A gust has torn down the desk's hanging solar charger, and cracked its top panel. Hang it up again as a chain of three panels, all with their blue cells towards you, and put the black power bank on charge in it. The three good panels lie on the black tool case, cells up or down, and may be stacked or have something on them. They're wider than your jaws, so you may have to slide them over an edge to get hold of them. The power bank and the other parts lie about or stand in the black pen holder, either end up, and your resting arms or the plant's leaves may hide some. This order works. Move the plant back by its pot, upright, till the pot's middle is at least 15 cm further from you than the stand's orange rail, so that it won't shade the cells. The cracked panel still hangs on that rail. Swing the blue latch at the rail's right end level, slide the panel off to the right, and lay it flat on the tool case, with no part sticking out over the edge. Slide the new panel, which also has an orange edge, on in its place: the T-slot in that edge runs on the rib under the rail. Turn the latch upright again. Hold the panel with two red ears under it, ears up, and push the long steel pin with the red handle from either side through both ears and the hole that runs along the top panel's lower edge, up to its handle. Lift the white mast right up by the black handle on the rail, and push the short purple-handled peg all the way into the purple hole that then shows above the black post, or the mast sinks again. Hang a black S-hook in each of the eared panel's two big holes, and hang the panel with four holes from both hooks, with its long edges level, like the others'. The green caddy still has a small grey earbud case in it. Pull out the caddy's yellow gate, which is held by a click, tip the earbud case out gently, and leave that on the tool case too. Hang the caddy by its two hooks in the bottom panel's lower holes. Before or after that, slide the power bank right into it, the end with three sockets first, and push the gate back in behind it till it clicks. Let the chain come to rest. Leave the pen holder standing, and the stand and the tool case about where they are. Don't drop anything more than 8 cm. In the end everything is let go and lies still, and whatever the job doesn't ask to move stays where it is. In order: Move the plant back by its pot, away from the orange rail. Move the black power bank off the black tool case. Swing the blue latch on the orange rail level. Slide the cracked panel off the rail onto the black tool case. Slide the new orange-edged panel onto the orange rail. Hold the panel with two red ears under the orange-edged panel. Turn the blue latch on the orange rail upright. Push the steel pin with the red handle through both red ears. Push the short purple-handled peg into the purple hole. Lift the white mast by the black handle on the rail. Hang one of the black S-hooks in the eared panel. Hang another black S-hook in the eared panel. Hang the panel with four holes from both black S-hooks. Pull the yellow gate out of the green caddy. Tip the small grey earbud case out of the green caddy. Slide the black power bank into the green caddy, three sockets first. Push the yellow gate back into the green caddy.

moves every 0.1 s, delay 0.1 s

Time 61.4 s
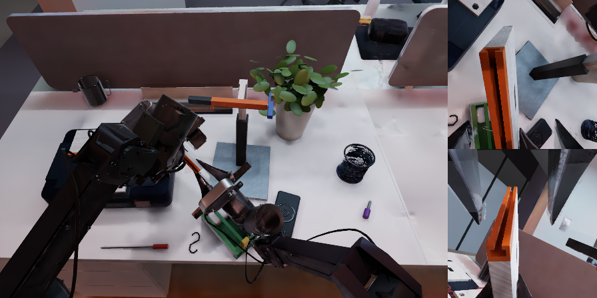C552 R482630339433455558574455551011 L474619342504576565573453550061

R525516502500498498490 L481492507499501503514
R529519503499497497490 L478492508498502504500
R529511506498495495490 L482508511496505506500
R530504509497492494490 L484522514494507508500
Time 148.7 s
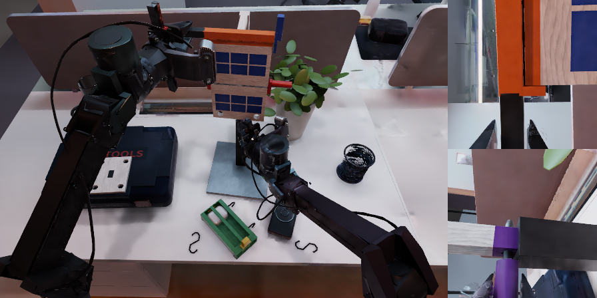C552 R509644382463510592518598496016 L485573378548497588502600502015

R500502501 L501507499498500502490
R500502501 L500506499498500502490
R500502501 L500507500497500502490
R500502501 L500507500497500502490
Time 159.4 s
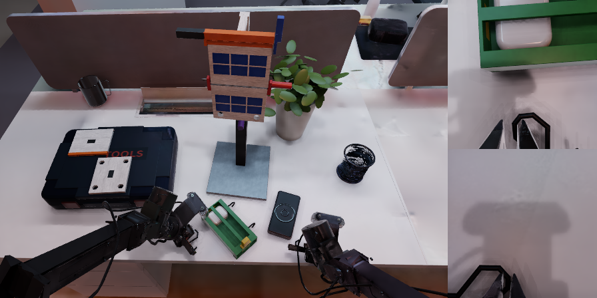C552 R560702316513586550596501473003 L474695330540586532563500422004

L509475513498487483498
L510474515499486481498
L512471519500487480498
L513470520500487479498
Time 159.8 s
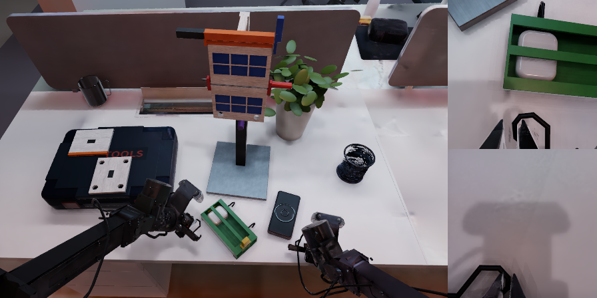C552 R560702316513586550596501473003 L476688334547580536574486434004

L512469520499488479498
L512468520499488479498
L512468520499489478498
L512469520498490478498
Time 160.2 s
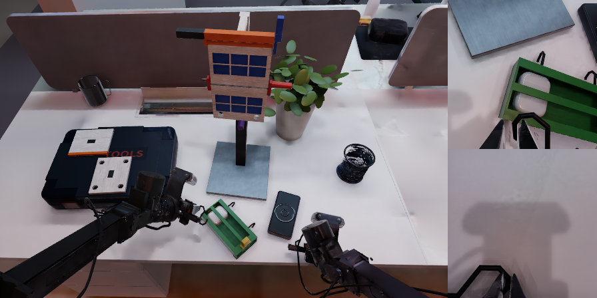C552 R560702316513586550596501473003 L478680340557571542579466449004

L512468520498491478498
L512466520498491477498
L512466520497492477498
L512465521497493477498
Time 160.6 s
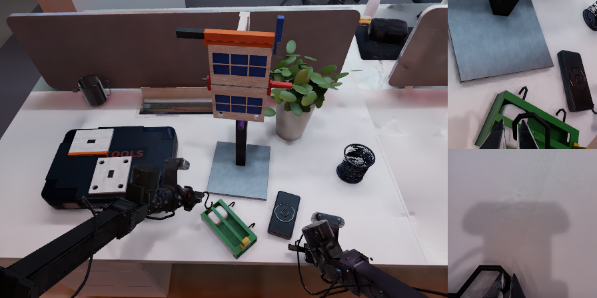C552 R560702316513586550596501473003 L481673347566559546575444464003

L512465520497495477498
L511464520496496477498
L511463520496497477498
L511462520496498477498
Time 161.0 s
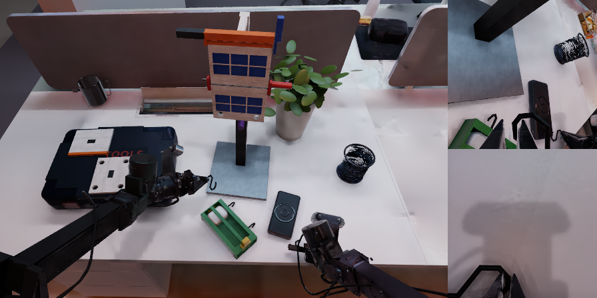C552 R560702316513586550596501473003 L485665354575545548560424477003

L511462519495499477498
L511461519494500477498
L511460519494502477498
L511460519494503478498
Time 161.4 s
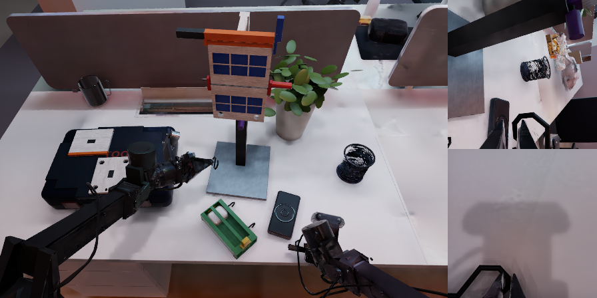C552 R560702316513586550596501473003 L489656362583530547539409489003

L510460519493504479498
L510459518493505479498
L510459518492507480498
L510459518491509481498
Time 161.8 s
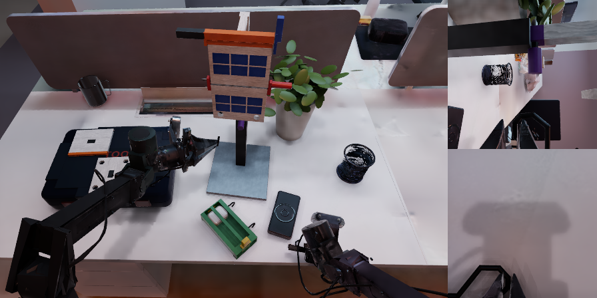C552 R560702316513586550596501473003 L493647370590515542515401502003

L506470509496506488498
L502482500500503494498
L500487498503502497498
L500488498504502498498
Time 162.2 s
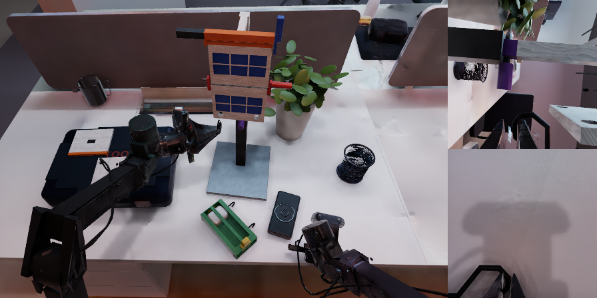C552 R560702316513586550596501473003 L495641374592507537503401511003

L500489497504502499498
L500488497504502499498
L500490498504501499498
L500492499503501500498
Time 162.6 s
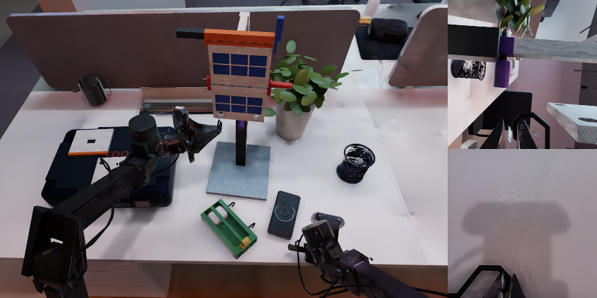C552 R560702316513586550596501473003 L495640374593506536502401510003

L500494499
L500497499
hold
hold
